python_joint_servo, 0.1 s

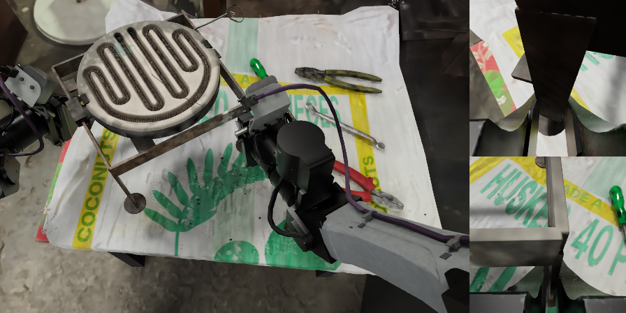R joints 29 95 37 46 2 -2, 402 -16 119, 87 45 -20, 47 -88 5, 5. L joints 24 107 50 37 57 28, 456 290 101, 81 -55 -19, -58 -79 -18, 23. Camera 79 8 621, 45 -2 -89, -1 -100 2
right.servo_j([0.504, 1.651, 0.647, 0.804, 0.027, -0.041])
right.gripper.move(0.005)
left.servo_j([0.422, 1.872, 0.874, 0.641, 0.989, 0.492])
left.gripper.move(0.023)

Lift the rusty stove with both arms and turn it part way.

right.servo_j([0.367, 1.658, 0.774, 0.816, -0.281, -0.109])
right.gripper.move(0.000)
left.servo_j([0.390, 1.674, 0.691, 0.880, 0.797, 0.382])
left.gripper.move(0.000)
